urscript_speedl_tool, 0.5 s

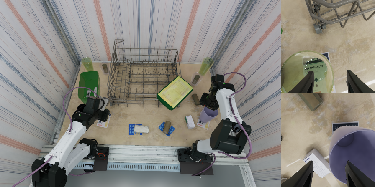R 395 801 417, 9 99 13, 86 -1 -51, 40. L -219 831 392, 20 82 53, 94 -1 -34, 40. Camera 952, 0 84 54, 100 0 0

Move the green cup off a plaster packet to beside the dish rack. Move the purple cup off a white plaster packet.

speedl(in_tool([-0.001, 0.000, 0.001, 0.00, 0.00, 0.00]), a=5) # right
rq_move(144) # right
speedl(in_tool([-0.001, 0.001, -0.001, 0.00, 0.00, 0.00]), a=5) # left
rq_move(143) # left
